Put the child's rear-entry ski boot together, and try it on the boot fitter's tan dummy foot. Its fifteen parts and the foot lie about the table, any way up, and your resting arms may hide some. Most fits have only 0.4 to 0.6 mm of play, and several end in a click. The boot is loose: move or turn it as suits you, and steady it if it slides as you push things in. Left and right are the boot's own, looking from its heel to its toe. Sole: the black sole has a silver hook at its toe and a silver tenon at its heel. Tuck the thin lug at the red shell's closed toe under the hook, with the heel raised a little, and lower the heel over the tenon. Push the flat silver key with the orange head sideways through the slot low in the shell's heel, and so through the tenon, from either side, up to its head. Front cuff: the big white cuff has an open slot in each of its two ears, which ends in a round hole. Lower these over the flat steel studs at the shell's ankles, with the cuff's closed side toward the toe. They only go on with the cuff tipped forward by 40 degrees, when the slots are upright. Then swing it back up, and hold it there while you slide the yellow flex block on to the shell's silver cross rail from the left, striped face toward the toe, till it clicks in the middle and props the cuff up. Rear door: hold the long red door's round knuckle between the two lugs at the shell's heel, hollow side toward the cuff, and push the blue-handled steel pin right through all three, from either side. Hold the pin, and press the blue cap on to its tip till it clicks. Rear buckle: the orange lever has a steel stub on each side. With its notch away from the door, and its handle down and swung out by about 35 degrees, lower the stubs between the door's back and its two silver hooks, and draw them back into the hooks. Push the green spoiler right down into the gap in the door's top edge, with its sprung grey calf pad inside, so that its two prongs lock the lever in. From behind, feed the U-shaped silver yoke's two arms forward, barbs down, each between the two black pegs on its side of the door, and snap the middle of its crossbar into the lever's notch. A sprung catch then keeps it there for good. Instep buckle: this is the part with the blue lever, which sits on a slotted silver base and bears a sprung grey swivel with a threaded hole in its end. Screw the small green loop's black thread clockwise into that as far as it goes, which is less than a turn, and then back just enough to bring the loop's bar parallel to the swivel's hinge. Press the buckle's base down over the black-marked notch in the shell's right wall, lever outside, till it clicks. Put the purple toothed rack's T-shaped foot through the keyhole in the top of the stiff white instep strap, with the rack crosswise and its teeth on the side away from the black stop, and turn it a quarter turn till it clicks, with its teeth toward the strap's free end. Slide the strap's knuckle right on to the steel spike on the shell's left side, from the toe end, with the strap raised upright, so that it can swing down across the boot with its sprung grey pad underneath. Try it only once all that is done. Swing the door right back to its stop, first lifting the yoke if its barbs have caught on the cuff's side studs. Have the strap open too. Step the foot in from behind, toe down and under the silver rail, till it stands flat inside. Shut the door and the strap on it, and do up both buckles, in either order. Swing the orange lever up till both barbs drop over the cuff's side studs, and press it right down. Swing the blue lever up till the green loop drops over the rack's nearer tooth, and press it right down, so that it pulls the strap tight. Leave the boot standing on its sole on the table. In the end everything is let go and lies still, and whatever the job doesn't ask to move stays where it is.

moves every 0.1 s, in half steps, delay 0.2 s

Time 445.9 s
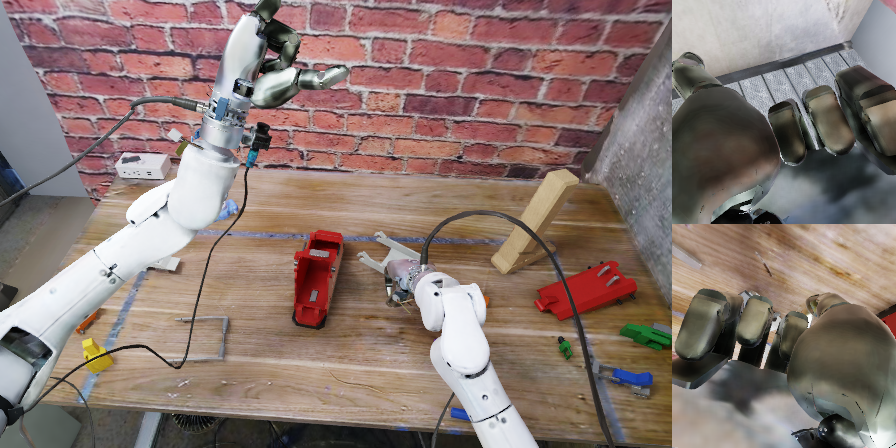C547 R529702382474596506479500402000e571665263 L502556375599484503486425564094e397628306

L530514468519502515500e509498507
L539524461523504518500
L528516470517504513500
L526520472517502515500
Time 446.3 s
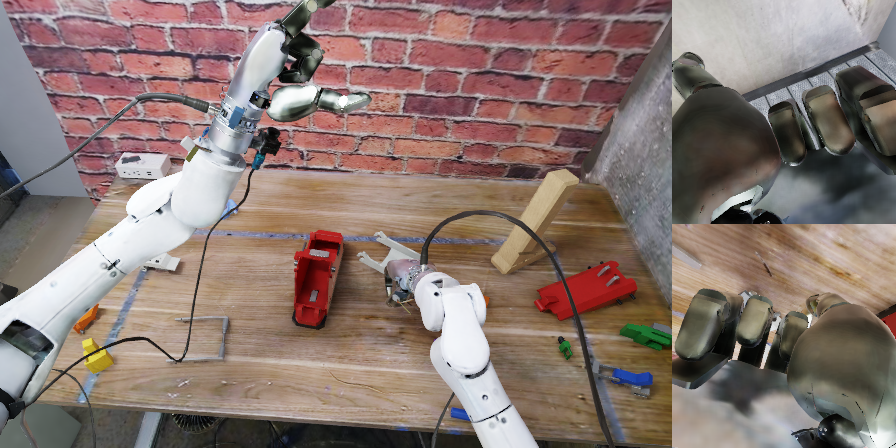C547 R529702382474596506479500402000e571665263 L510560366600497499498414551094e397627308

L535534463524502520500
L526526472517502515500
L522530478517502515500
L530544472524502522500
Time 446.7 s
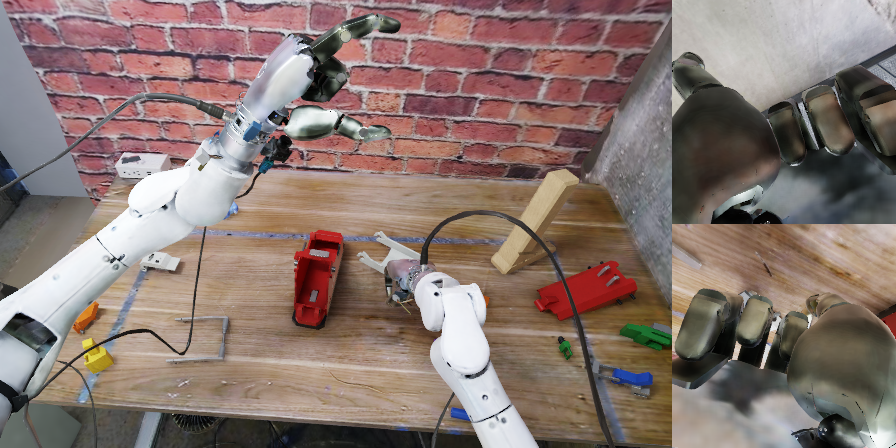C547 R529702382474596506479500402000e571665263 L516564360600507498508409540094e398625309

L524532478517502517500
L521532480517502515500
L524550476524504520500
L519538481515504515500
